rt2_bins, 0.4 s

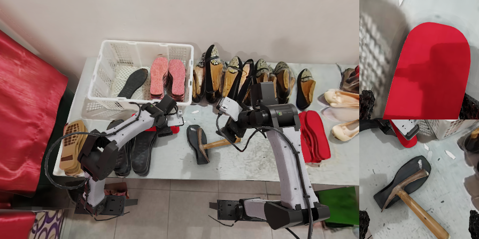R 306 -189 261, 23 46 -86, 89 -46 0, 94. L 368 45 31, 16 -16 -98, -96 -26 -11, 77. Camera 39 -24 916, 38 0 -92, 4 -100 1

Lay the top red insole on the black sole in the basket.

0 128 128 128 128 128 128 0 126 128 128 128 128 129 49
